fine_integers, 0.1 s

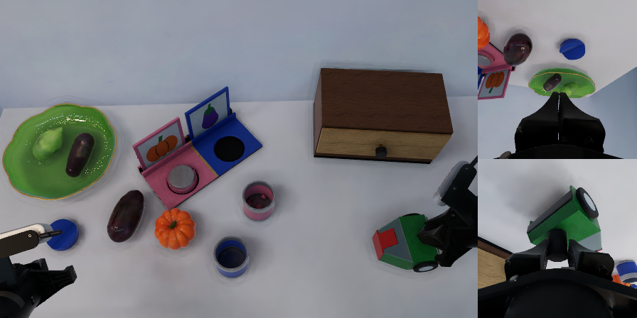R 274 -329 98, 29 38 -88, -76 65 3, 24. L 193 322 195, 64 11 -76, -25 96 -7, 0. Camera 3 2 855, 49 1 -87, -1 -100 -2
27370,-32930,9810,-11155,24370,3244,2402,19296,32168,19495,-3456,24139,270,0

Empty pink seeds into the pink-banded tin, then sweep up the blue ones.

28106,-27954,11689,-15170,22365,3418,889,19296,32168,19495,-3458,24129,264,0
